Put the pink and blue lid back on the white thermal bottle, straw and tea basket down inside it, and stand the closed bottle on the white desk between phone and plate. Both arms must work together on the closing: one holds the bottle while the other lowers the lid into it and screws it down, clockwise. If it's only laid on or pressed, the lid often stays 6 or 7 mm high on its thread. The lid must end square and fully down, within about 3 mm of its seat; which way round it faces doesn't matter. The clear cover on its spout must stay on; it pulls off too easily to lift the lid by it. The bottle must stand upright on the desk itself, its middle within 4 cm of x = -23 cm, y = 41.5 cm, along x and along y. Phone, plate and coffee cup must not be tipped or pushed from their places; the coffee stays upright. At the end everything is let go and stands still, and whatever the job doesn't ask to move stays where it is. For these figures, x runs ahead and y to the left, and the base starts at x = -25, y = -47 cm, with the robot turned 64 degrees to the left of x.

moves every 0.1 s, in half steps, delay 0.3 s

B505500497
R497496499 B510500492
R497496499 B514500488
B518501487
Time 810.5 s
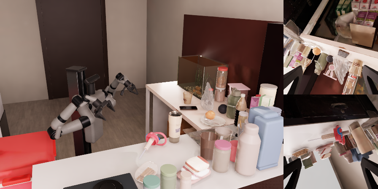C519 R451675642574559469560461570089e353704641 L495678760572564472500541591089e423704827

B519501486
B520501486
B520501486
B520501486
B519501486
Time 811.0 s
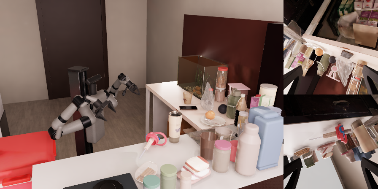C519 R453675639573559467562461568089e354704641 L500678755571564469503541591089e430704825

B519501486
B519501486
B519501486
B520501486
B520501486
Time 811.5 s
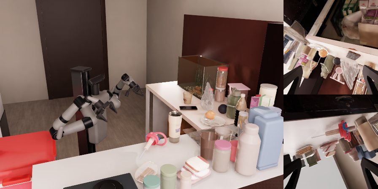C519 R455675635572559464565461565089e357704640 L507678749570564467506541591089e439704821

B519501486
B519500486
B519500486
B519500486
B520500486
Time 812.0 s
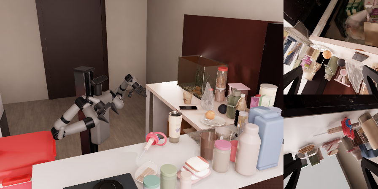C519 R457675631571560462567461563089e359704640 L513678744568564464509541591089e448704818

B520500486
B520500486
B520500486
B519500486
B519500486
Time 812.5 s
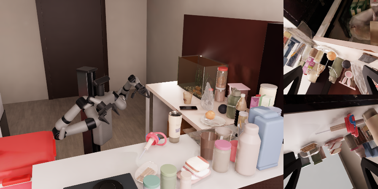C519 R459675627569560459569461560089e362704639 L519678737567564462513541590089e457704814

B519500487
B519500487
B520500486
B520500486
B520500486
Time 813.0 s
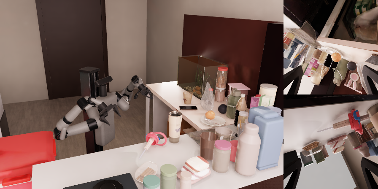C519 R461675622568560457571461558089e364704639 L525678731566564460516541590089e465704809

B520500486
B519500486
B519500486
B519501486
B520501486
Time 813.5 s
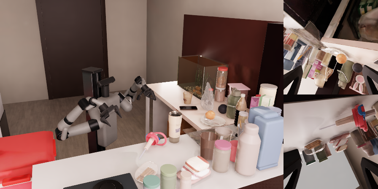C519 R463675618566560454574461555089e367704638 L531678724564564457519541589089e474704805

B520501486
B515500490
B510500495
B505500498
hold
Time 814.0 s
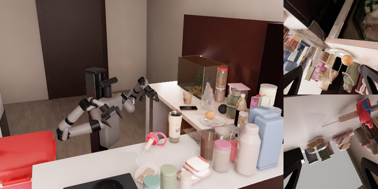C519 R465675614564560452575461553089e369704637 L536678717563564455522541589089e481704801

hold
hold
R529504496501490504461 L505502469500508493500
R557506494501480509461 L509504440500516483500
R565504496500476510474 L508508428501520480500
R566498500497476510495 L508508431499520481500
